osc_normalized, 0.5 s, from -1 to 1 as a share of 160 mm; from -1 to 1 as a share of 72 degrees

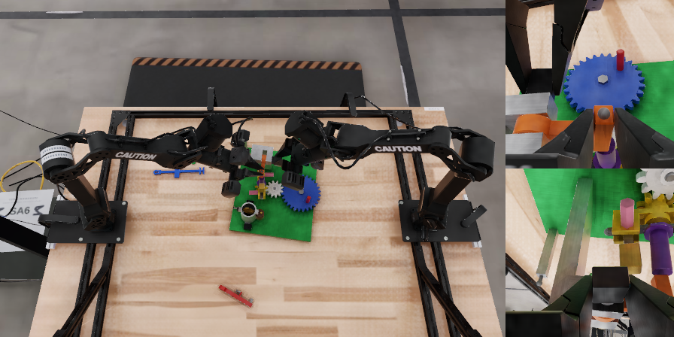R 141 -41 133, 19 61 -77, -98 15 -12, 19. L 103 12 141, -7 -85 -52, -98 15 -11, 11. Camera -306 25 1042, 42 0 -91, 0 -100 -1

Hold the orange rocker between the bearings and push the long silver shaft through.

[-0.001, -0.014, 0.004, 0.009, -0.001, 0.001, 0.84, -0.002, 0.001, 0.000, 0.000, 0.000, 0.000, 0.36]
